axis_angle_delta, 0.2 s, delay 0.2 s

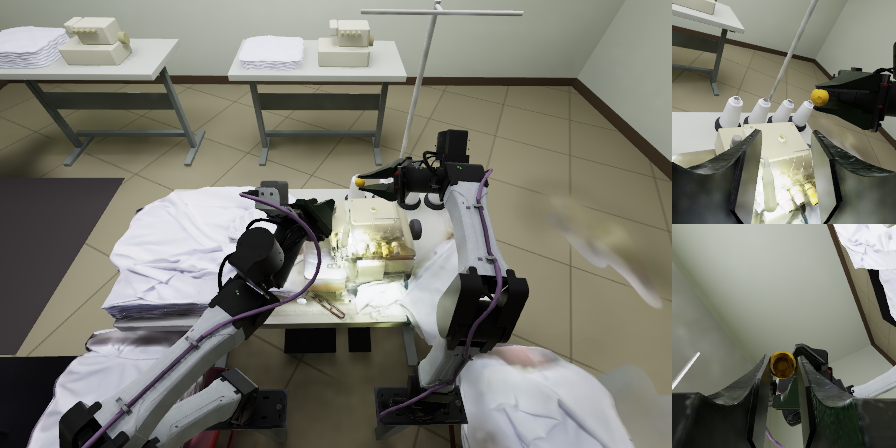R 380 -78 368, 34 91 -25, -47 -6 -88, 22. L 310 21 375, 91 -37 19, -42 -82 39, 40. Camera -117 5 829, 63 -3 -77, -2 -100 2

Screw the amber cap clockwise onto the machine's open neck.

right position: -0.9 2.5 1.1; rotation: 0.41 0.91 0.08 10.2; gripper: 0.0
left position: 0.2 -0.5 1.8; rotation: -0.83 -0.55 -0.05 5.6; gripper: 4.0
